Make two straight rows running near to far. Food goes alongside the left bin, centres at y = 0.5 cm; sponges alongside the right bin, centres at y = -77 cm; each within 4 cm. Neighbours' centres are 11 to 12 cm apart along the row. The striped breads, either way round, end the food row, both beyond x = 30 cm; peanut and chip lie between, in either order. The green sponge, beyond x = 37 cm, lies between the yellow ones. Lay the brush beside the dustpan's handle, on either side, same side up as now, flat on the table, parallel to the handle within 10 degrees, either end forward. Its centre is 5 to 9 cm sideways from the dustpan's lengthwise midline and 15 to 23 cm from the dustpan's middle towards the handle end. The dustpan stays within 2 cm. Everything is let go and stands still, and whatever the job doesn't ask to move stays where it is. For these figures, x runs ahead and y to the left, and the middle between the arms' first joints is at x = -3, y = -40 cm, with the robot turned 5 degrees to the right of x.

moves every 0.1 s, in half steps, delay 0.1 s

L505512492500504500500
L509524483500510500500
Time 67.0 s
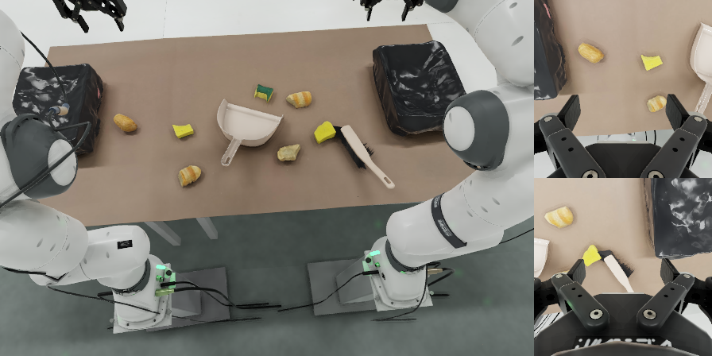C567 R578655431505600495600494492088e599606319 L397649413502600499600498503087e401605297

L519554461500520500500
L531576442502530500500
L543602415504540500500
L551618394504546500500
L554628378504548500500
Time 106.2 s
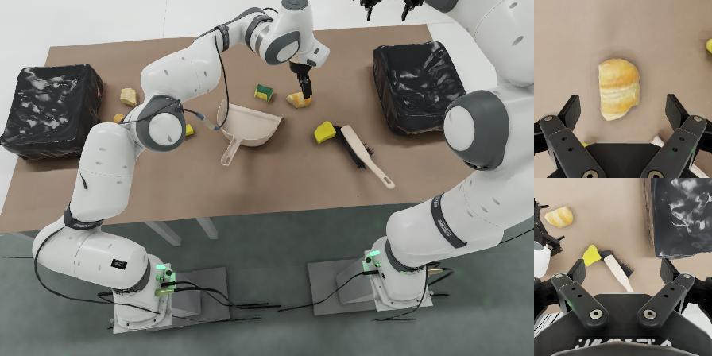C567 R578655431505600495600494492088e599606319 L532731435517599502521498402087e434660350

L498578504504496500500
L496548504506496502500
L494522506508496503500
L495508508508496503500
L496502506508496503491
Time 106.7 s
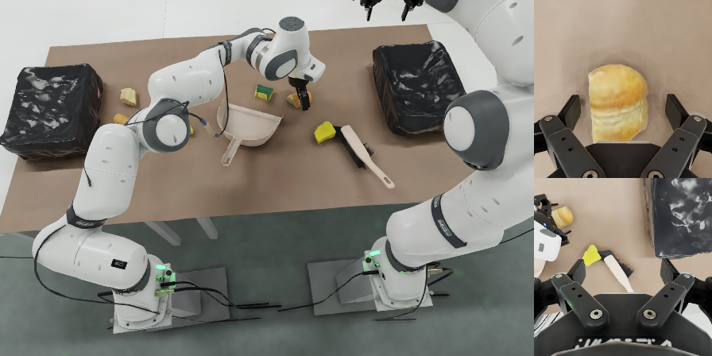C567 R578655431505600495600494492088e599606319 L532745434518598500521496402087e434666352

L494502506508496503491
L494502506508496503481
L494504506508496503489
L494502502506496502460
L494500500502498502460
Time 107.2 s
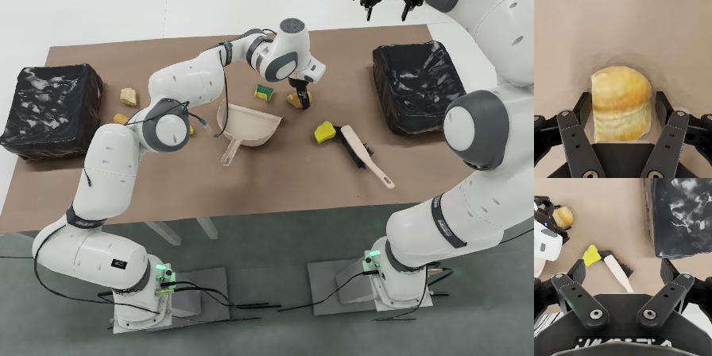C567 R578655431505600495600494492088e599606319 L532746435518598503522499402068e434666352

L492494497502498502460
L493502491500498502460
L493482491500498502460
L493464491500498502460
L493444491500498502460
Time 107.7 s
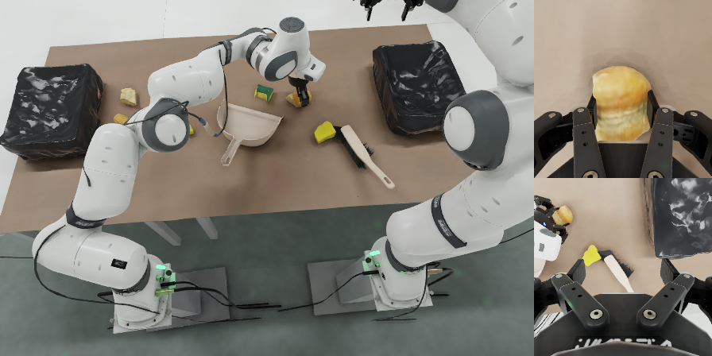C567 R578655431505600495600494492088e599606319 L532745436518598504522500403049e433665352

L491426491
L491438487
L491456485
L493476483
L495490484494498502490
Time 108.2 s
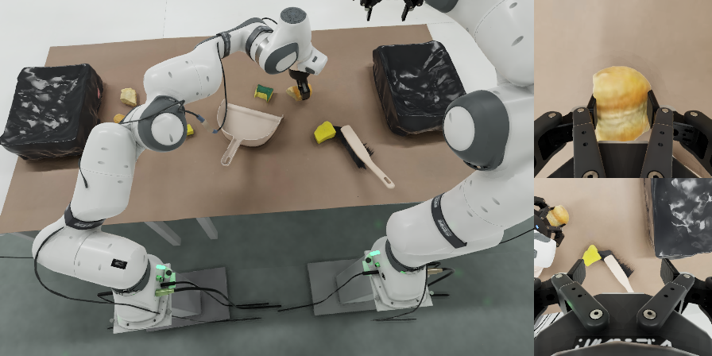C567 R578655431505600495600494492088e599606319 L532736437517598506523502403049e433661351

L497496486
L499496490
L498494494
L498494496
L498496498
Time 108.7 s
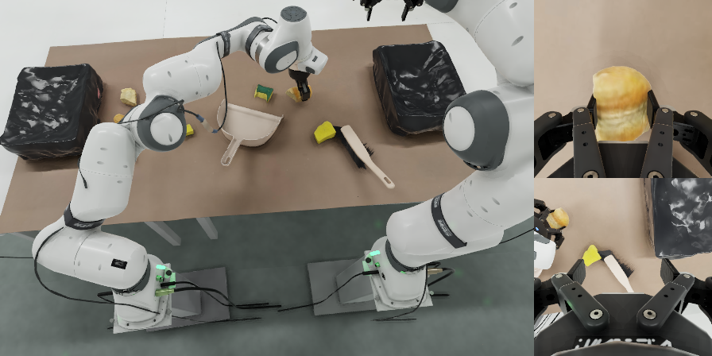C567 R578655431505600495600494492088e599606319 L532736435516599504523500403049e433661351

hold
hold
hold
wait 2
L488490505500496498490
L475478508500494498490
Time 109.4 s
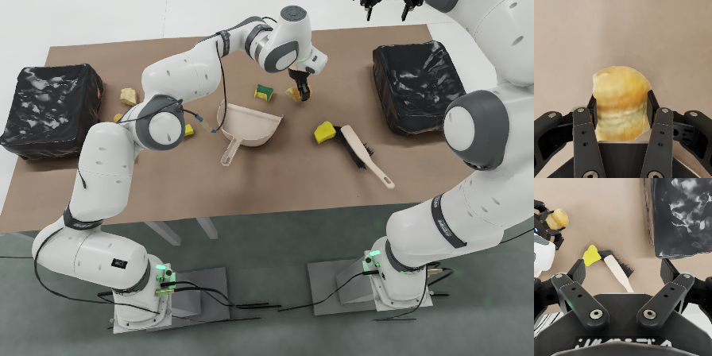C567 R578655431505600495600494492088e599606319 L531735435516599504523500403049e432659351

L435464515500484498490
L400452520502476500490
L362448525502466500490
L336448525502460500490
L322452524502458500490
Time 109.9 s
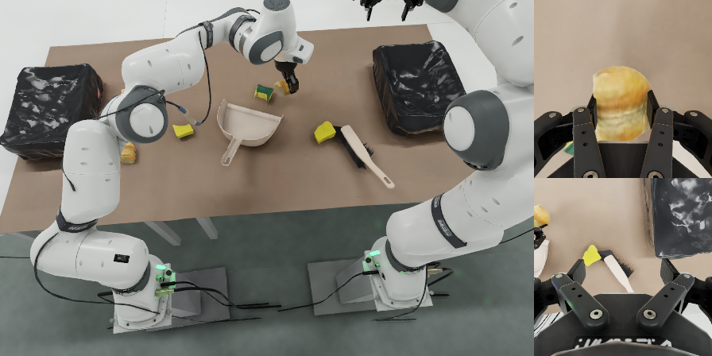C567 R578655431505600495600494492088e599606319 L517729439516599505537499407049e422651351

L318458522504456500490
L320462520504456500490
L326464520504456500490
L330464521504454500490
L332462525504454500490
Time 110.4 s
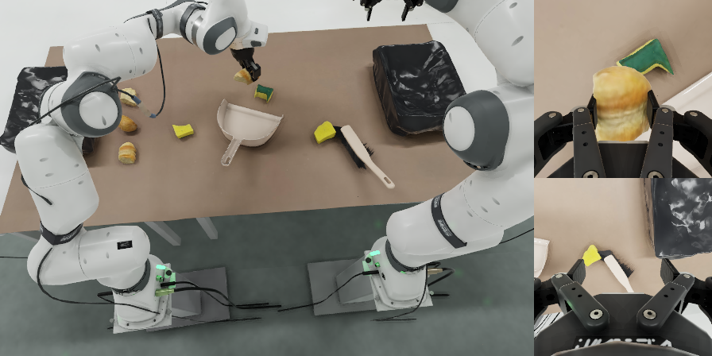C567 R578655431505600495600494492088e599606319 L481722445514599508562498422049e402635345

L333462529506454500490
L333462533506456500490
L331464535506454500490
L331464537506454500490
L332464541508454501490
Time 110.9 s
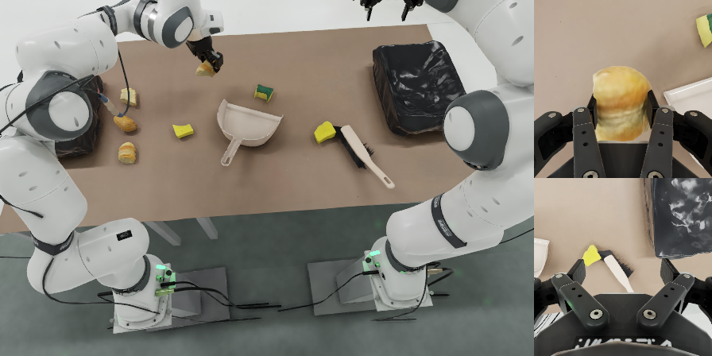C567 R578655431505600495600494492088e599606319 L447717450510599511583498444049e391626336

L334466543508456503490
L336468543508456501490
L336470543508456501490
L336472547508454501490
L335472551506454500490
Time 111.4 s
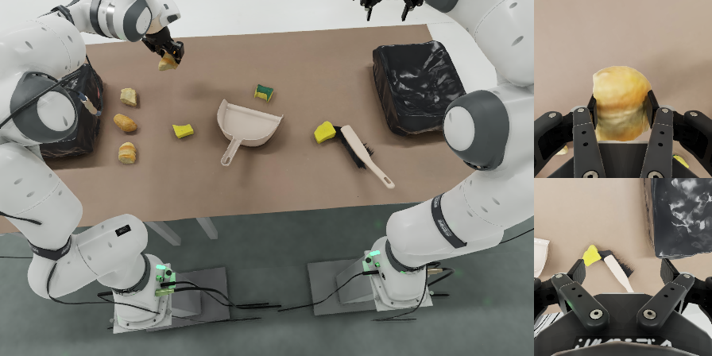C567 R578655431505600495600494492088e599606319 L412714455505599513596499472049e385623331

L337476555506456500490
L337480557506456498490
L345496558504458498490
L351512560504460496490
L389550559504468496490
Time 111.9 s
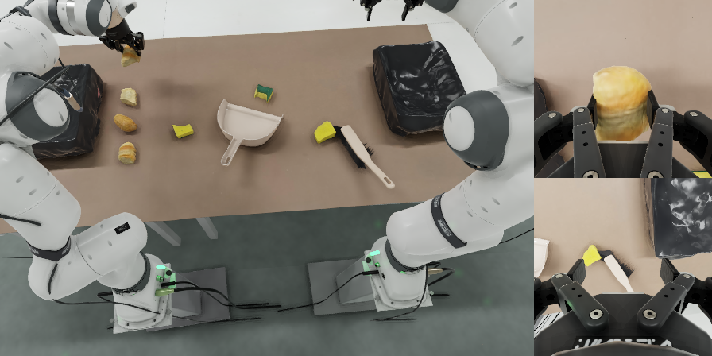C567 R578655431505600495600494492088e599606319 L378712459498599515600502503049e380625331

L423580556504478496490
L466618549504488496490
L490640547506496498490
L503632544506502500490
L507616539506504504490
